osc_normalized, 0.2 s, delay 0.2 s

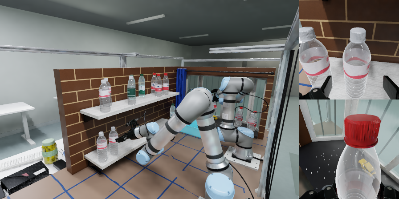R 426 -883 313, 48 -57 -67, -68 -72 13, 61. L 678 364 259, 89 13 -43, 15 -99 0, 88. Camera -125 1032 774, 61 -76 -22, -78 -62 0

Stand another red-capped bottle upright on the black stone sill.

[0.002, 0.005, -0.001, -0.002, 0.008, 0.004, 0.50, 0.000, 0.000, 0.000, 0.000, 0.000, 0.000, -1.00]
